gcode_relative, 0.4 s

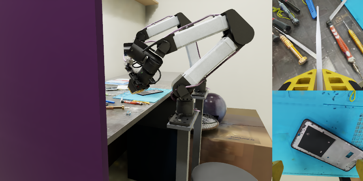R 301 -78 86, -4 -1 -100, 7 -100 1, 93. L 217 223 80, 62 -28 -73, -43 -90 -2, 6. Camera -134 961 250, 41 -89 -20, -91 -42 -1

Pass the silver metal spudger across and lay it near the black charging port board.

T1 G91 G1 X-6.1 Y-3.6 Z-5.2 A-0.1 B0.2 C10.9 S94.4
T2 G91 G1 X-6.9 Y50.5 Z-4.6 A0.1 B-0.3 C4.6 S0.0
